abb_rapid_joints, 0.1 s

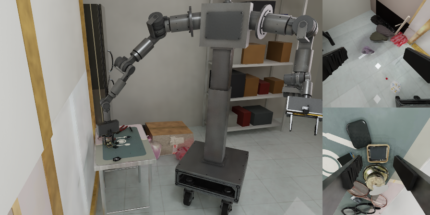R joints 134 -49 -95 15 40 41 -101, 503 -712 36, 0 0 -100, 86 -51 0, 53. L joints 79 78 -88 -104 8 73 -17, 621 522 438, 72 0 -70, -1 -100 -1, 96. Torso joints 284. Base. Camera 1842 358 930, -85 -40 -34, -42 91 0
T_ROB_R: MoveAbsJ [134.1,-49.0,-95.4,15.1,40.4,40.9,-101.3], vmax, fine, tool0;
T_ROB_R: g_MoveTo 53.2;
T_ROB_L: MoveAbsJ [78.9,77.7,-88.3,-104.3,8.1,73.4,-16.5], vmax, fine, tool0;
T_ROB_L: g_MoveTo 95.9;
Set_torso [284.1];
Set_base [0.0,0.0,0.0];

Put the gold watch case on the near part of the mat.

T_ROB_R: MoveAbsJ [134.3,-49.3,-97.4,15.3,42.5,41.1,-101.6], vmax, fine, tool0;
T_ROB_R: g_MoveTo 53.0;
T_ROB_L: MoveAbsJ [78.8,77.7,-88.2,-104.5,8.0,73.7,-16.5], vmax, fine, tool0;
Set_torso [281.9];
